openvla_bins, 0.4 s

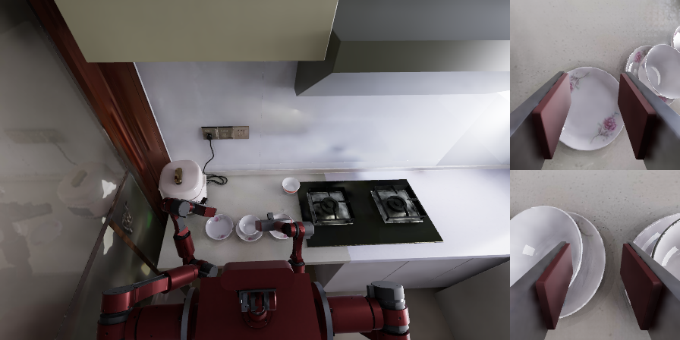R 55 272 1223, -31 10 95, 95 -1 31, 34. L -221 202 1189, 45 22 87, 86 17 -49, 34. Camera 1201, 1 -66 -75

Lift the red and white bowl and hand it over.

181 74 175 151 122 61 95 128 128 128 128 128 128 94
